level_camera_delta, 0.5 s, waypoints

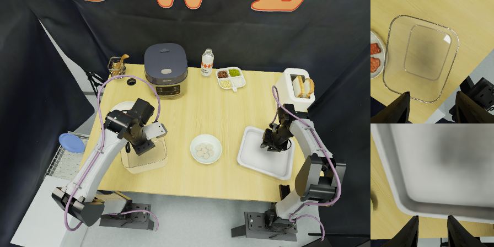R 370 892 380, -20 98 -3, 90 17 -39, 29. L -153 748 333, 8 98 18, 52 12 -85, 45. Camera 1009, 0 87 49, 100 0 0

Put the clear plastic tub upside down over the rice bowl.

R651489470511496504501 L520597471486533513499
